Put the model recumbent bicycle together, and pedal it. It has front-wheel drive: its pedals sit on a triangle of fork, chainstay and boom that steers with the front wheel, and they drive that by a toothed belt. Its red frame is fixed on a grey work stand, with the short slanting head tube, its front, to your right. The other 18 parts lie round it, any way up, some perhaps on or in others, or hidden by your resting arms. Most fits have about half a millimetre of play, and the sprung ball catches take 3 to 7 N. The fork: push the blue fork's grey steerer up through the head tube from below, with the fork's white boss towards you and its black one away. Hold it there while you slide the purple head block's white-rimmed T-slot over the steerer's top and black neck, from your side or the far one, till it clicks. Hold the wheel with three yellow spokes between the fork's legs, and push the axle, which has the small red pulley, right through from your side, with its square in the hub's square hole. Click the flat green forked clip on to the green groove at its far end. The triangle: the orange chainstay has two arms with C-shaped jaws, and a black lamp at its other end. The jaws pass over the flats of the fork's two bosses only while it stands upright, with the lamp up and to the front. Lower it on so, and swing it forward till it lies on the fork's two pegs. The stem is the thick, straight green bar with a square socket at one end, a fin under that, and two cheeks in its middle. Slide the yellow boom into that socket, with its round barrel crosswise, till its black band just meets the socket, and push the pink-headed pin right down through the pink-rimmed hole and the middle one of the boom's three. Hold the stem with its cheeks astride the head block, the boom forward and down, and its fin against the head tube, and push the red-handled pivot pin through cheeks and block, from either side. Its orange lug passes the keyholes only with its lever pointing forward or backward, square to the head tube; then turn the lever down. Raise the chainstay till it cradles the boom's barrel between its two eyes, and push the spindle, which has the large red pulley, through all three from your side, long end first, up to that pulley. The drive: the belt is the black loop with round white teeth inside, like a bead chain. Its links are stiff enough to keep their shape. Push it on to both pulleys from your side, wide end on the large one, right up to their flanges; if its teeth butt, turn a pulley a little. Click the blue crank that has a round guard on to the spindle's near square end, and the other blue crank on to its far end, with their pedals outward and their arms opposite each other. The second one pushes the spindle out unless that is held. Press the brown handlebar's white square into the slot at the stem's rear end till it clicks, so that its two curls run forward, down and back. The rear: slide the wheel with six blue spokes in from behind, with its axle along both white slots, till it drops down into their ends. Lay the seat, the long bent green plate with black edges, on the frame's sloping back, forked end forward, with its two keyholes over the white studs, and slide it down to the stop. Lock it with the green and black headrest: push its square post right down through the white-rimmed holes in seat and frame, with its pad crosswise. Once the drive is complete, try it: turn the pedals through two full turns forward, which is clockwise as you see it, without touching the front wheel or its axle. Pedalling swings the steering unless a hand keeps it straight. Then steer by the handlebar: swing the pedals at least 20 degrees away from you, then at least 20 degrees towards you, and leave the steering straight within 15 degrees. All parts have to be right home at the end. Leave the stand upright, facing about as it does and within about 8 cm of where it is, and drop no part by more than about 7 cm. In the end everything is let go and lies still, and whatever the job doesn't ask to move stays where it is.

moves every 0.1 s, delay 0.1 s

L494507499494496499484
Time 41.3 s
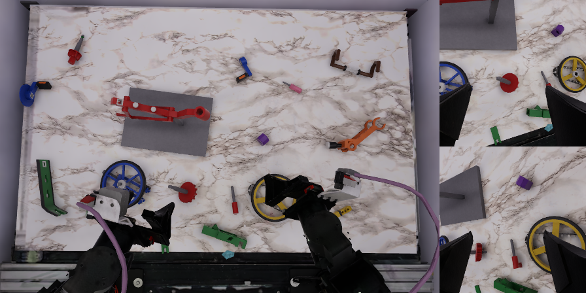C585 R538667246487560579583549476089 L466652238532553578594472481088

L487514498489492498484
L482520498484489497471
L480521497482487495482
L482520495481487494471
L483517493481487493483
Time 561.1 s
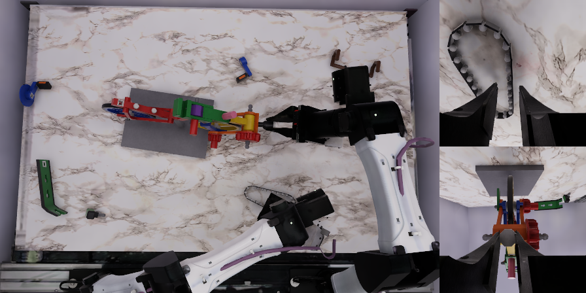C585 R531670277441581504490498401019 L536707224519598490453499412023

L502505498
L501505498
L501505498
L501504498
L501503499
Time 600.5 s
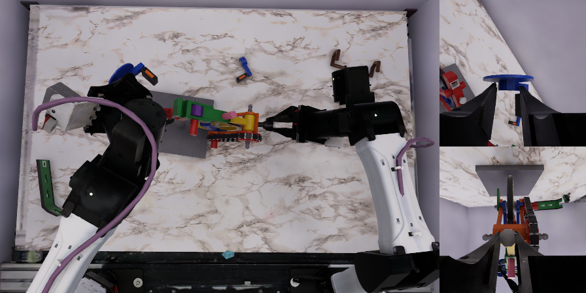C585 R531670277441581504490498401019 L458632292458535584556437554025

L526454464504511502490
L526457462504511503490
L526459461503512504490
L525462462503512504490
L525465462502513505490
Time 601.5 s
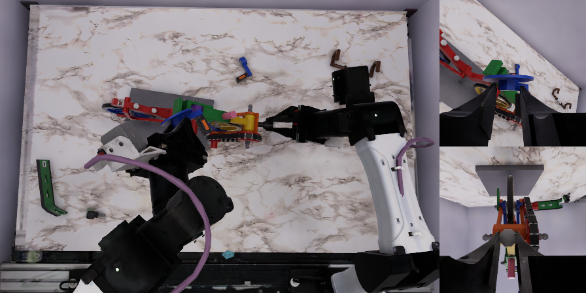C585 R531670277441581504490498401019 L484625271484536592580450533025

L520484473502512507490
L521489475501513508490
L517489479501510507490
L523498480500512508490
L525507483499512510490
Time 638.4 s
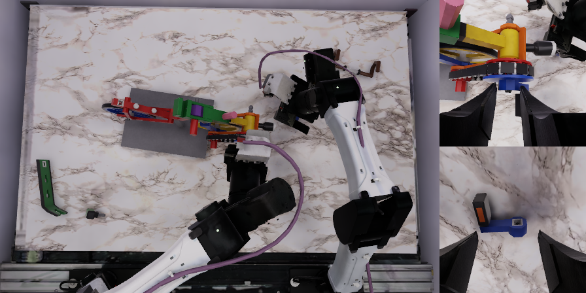C585 R558705292481598510539498592075 L517665266513552584599491490025

R491513498
R491511497
R491509496
R491508496
R491507496
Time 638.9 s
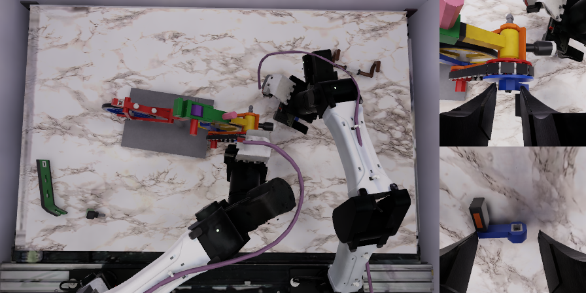C585 R558707292481598510539498592075 L517665266513552584599491490025

R491507496
R492505496
R494503498
R498501500
hold
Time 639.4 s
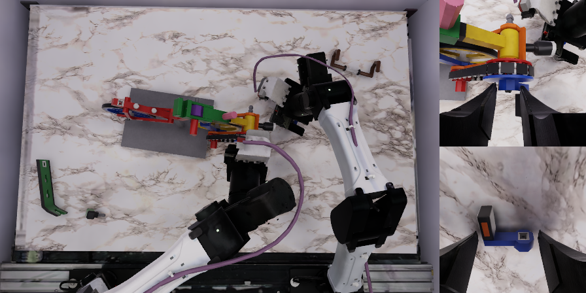C585 R555708291481598509537499593075 L517665266513552584599491490025

hold
hold
hold
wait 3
R501500500499500499460
R501500500499500499460
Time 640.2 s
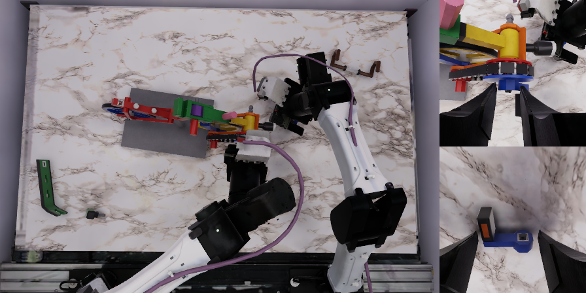C585 R555708291480598509537498593066 L517665266513552584599491490025

R501500500499500500460
R501500501500500500460
R501499501500500500460
R501499501500500500460
hold
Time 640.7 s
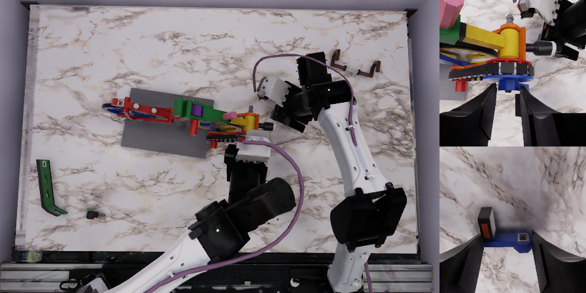C585 R555708291481598509537499593058 L517665266513552584599491490025

hold
hold
hold
R499485501501501500490
R499471501
R495468505502508503490
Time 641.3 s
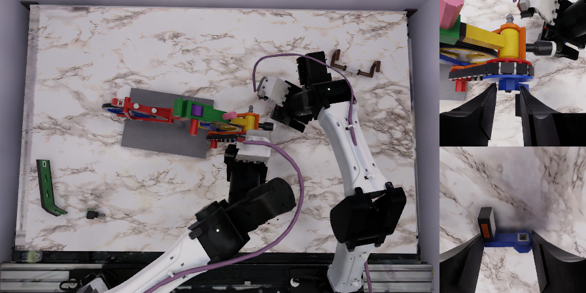C585 R555707292480598509536498593058 L517665266513552584599491490025

R492472508503514506490
R489481507502520509490
R486485506501523511490
R484483510502524512490
R482481514503525514490
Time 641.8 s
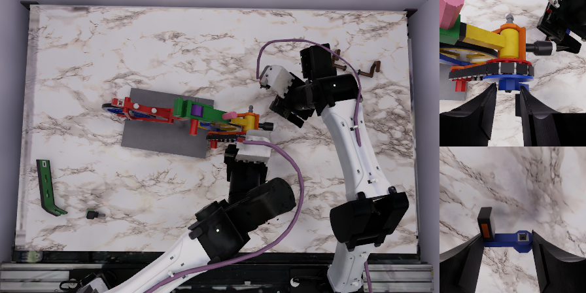C585 R552701294477596513549500587058 L517665266513552584599491490025

R482481518504525515490
R481483519504525516490
R481484518503525516490
R481484519502524517490
R481483518501524518490
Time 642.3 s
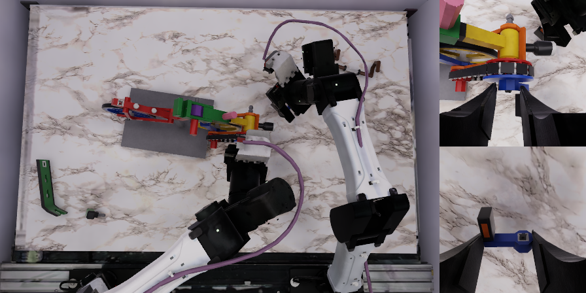C585 R546698297468592521571509570058 L517665266513552584599491490025

R480482518500523519490
R479483517499523519490
R478483516498522520490
R477482515497521520490
R477480514496520521490
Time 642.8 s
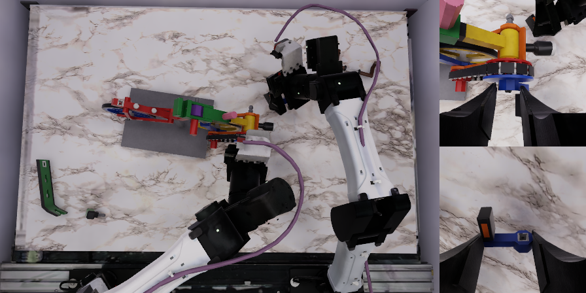C585 R541696300458587526582524552058 L517665266513552584599491490025

R476477513495519521490
R476475512495519522490
R475472510494518522490
R475469509494517522490
R475465507493516523490
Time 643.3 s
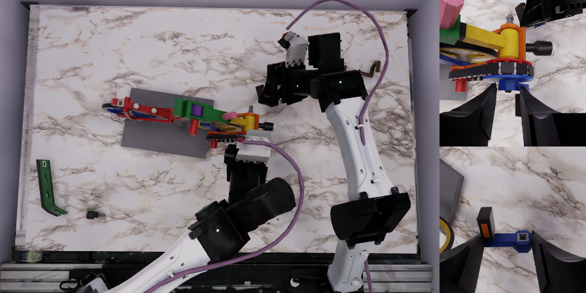C585 R533691301446579527583547529058 L517665266513552584599491490025

R475461507493515523490
R474456506493514523490
R475451505493513524490
R475445504493512524490
R475441502493511524490
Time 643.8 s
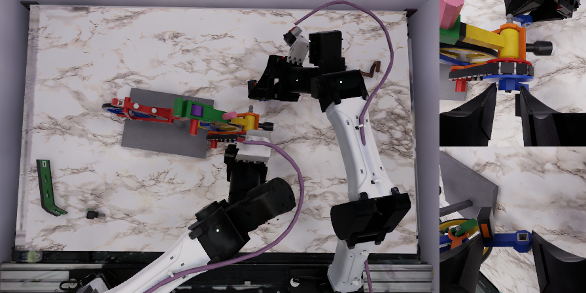C585 R525685301434570526574567507058 L517665266513552584599491490025

R475435500493510524490
R475431498493509524490
R481438495497506519490
R487444494501504514490
R491451494505502510490
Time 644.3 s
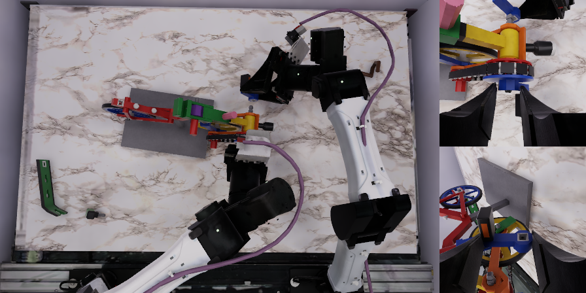C585 R520676301424560524559580488058 L517665266513552584599491490025

R493457492507501507490
R494464490507500506490
R495468491507500505490
R495469493507500504490
R495468496507500504490
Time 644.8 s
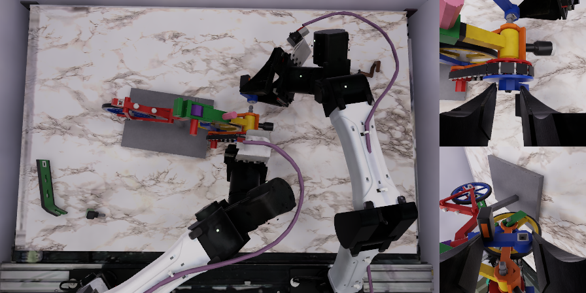C585 R519673299423558525557581487058 L517665266513552584599491490025

R494468497508500504490
R494469497507500504490
R495469497508500504490
R495470497507499503490
R495476497506499503490
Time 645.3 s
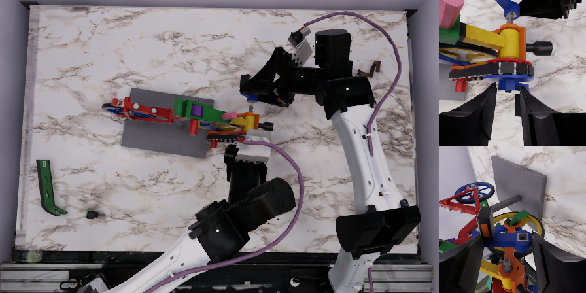C585 R519669298422556528555583489058 L517665266513552584599491490025

R496486498504499502490
R497497500
R498505500
R500508500
R500508500
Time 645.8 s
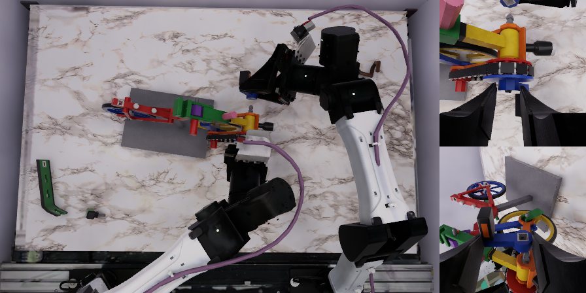C585 R518664298420553530554584494058 L517665266513552584599491490025

R500508500
R500507500
R500506500
R500505501
R500505501
R501505501
R501505501
R501504501
R501504501
R501504501
R501504501
R500504501
R501503500
R500502500
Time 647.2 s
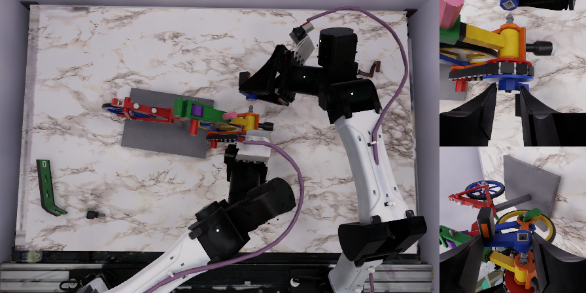C585 R518665298420553529554584493058 L517665266513552584599491490025

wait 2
R501500498
R501501496499500499490
R500501494
R500499493500501500490
R500498491
